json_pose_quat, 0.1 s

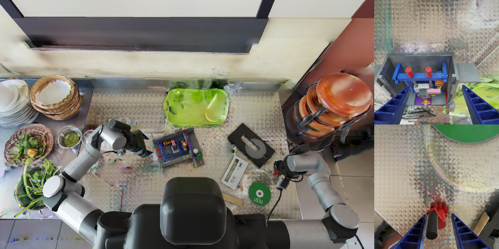R 285 -516 26, 0 -1 -100, 50 87 0, 38. L 404 178 100, 13 -38 -92, 94 34 0, 77. Camera 44 -2 1171, 41 -2 -91, 0 -100 2
{"right": {"position": [0.285, -0.516, 0.026], "rotation": [0.002, 0.258, 0.966, -0.003], "gripper": 0.038}, "left": {"position": [0.404, 0.178, 0.100], "rotation": [0.166, 0.562, 0.801, -0.118], "gripper": 0.077}}

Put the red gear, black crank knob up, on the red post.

{"right": {"rotation": [0.002, 0.260, 0.966, -0.003], "gripper": 0.000}, "left": {"rotation": [0.166, 0.562, 0.802, -0.119], "gripper": 0.079}}
